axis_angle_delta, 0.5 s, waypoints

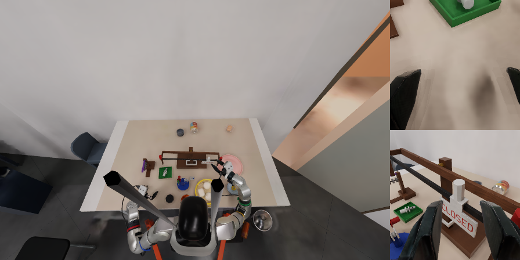R 333 -109 264, 68 72 -9, 73 -69 0, 37. L 235 303 30, 75 -40 -53, -43 -90 8, 83. Camera -71 -6 1077, 63 2 -78, 3 -100 0

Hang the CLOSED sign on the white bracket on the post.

right position: 2.9 3.4 -0.6; rotation: 0.85 -0.53 -0.03 3.1; gripper: 3.6
